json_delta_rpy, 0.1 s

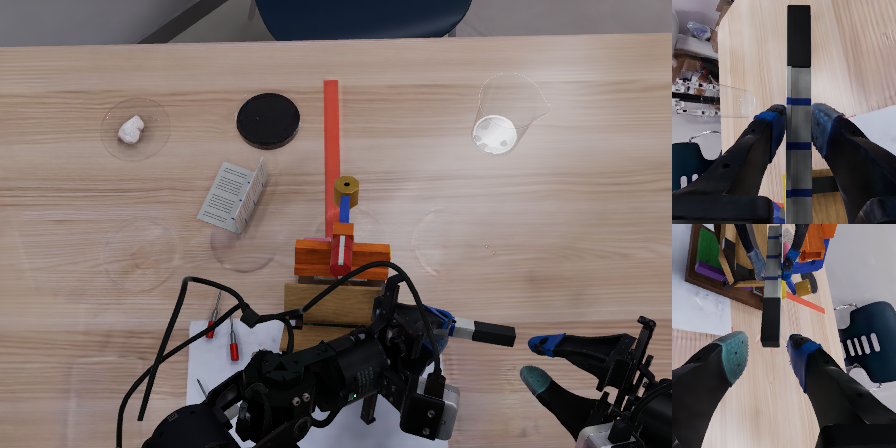R 218 -184 161, 52 78 -35, 68 -12 72, 25. L 254 -107 140, 38 -79 -48, -65 14 -74, 15. Camera 125 2 814, 33 -1 -94, -3 -100 0

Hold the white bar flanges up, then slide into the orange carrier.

{"right": {"position": {"x": -0.9, "y": 0.3, "z": 0.5}}, "left": {"position": {"x": -0.5, "y": 1.5, "z": 0.4}, "grip": 0.00}}
